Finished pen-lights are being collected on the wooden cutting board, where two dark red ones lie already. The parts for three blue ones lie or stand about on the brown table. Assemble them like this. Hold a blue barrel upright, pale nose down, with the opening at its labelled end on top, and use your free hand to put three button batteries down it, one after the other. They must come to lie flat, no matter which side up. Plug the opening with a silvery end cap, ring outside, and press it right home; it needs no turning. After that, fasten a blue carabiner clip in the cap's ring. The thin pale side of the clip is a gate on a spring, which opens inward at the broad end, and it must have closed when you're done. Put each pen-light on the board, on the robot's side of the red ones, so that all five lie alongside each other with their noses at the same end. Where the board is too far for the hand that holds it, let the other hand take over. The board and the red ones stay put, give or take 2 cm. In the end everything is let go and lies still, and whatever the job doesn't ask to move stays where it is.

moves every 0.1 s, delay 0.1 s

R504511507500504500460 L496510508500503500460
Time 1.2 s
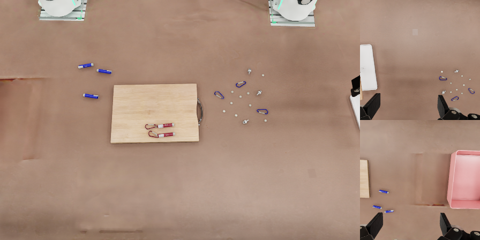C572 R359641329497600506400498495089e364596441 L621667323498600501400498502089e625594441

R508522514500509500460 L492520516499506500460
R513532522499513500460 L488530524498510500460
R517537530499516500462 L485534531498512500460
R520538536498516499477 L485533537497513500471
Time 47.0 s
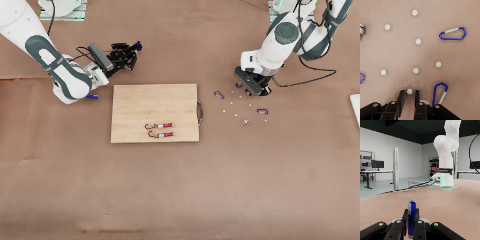C572 R460737408579499562562501421013e372628403 L569758366492599494438500579020e613601427

L498502497
L498502497
L498502498
L498502498
L499502499
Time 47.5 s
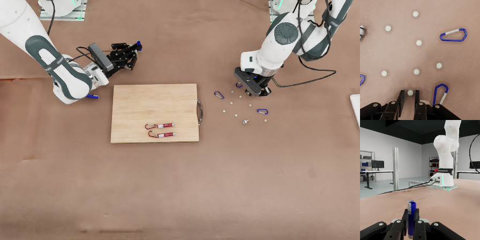C572 R460737408579499562562501421013e372628403 L569758366492599493438500578020e613601427

L499502499
L499502500
hold
L500502500500500500480
L500502500500500500480
L500502500500500500482
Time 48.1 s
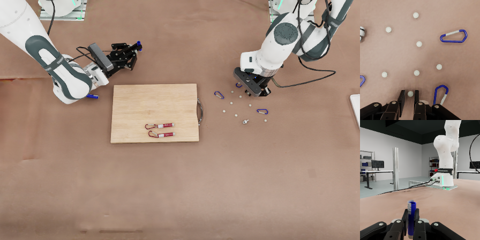C572 R460737408579499562562501421013e372628403 L569758365492599493438500578013e613601427

L501502501501500500493
L501502501501500500493
L501502501501500500493
L501502501
L501502501
L501502501
L501502501
L501489501
L502476501
L494460504
L488444507501500499493
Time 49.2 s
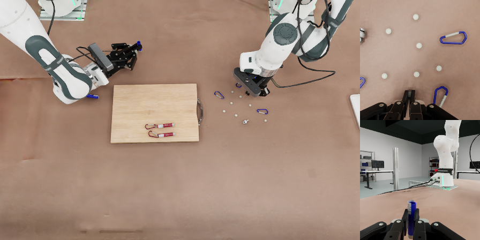C572 R460737408579499562562501421013e372628403 L568757365492599494437500578007e613601428

L478444514
L471449519500502497493
L466460524
L474472521
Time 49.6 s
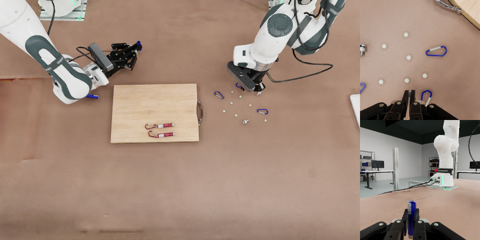C572 R460737408579499562562501421013e372628403 L560746366492600494438500578007e613597434

L472477520502499498493
L471478520
L466477520
L473479517
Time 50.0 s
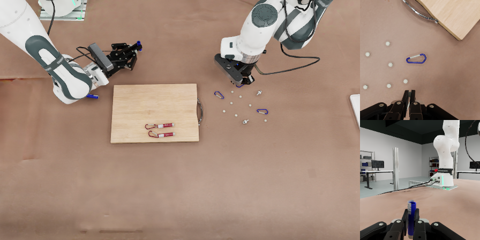C572 R460737408579499562562501421013e372628403 L551743371494600495438500578007e611597437

L471479518
L469480518501500498493
L465479519502500497493
L472481515
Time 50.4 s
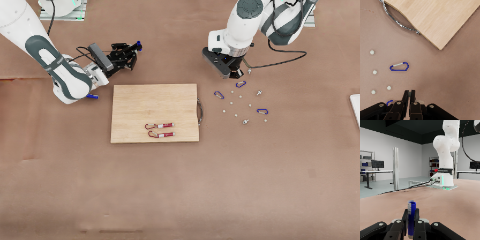C572 R460737408579499562562501421013e372628403 L540739376494600496437499578007e608597439

L469482515
L467484515
L462485517501501498493
L470488515
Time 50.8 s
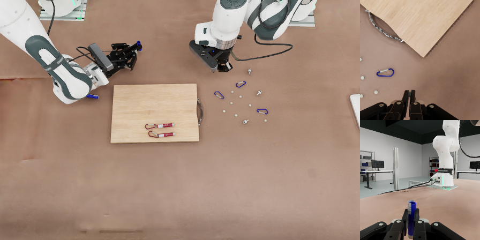C572 R460737408579499562562501421013e372628403 L530735380495600496437500578007e606597440

L467487515502501498493
L466486515502500497493
L461484517502500497493
L468486514
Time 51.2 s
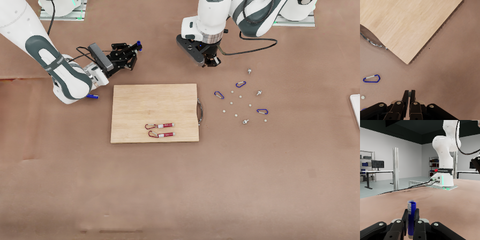C572 R460737408579499562562501421013e372628403 L521733383496600497437500578007e603598439

L466485515
L465485516502501498493
L460483517502501498493
L468485514
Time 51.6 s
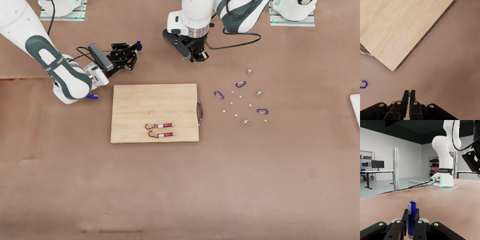C572 R460737408579499562562501421013e372628403 L510730388497600498437500578007e599600437

L465484515
L464484516502501498493
L459482518502501497493
L467483515502501498493
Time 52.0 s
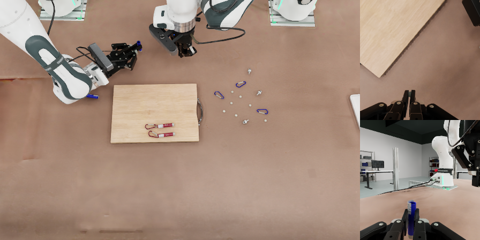C572 R460737408579499562562501421013e372628403 L501728391498600499437500578007e595603435

L464483516
L463483516502500498493
L458481518502500498493
L466482516
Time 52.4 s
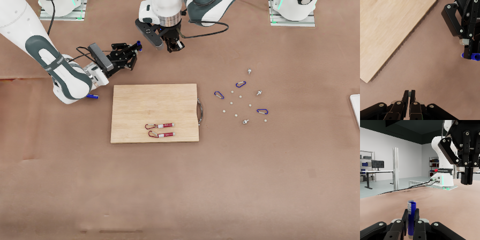C572 R460737408579499562562501421013e372628403 L489726396500600500437500578007e590607433

L463484517
L461487517502501498493
L456487518502501498493
L464488515502501498493
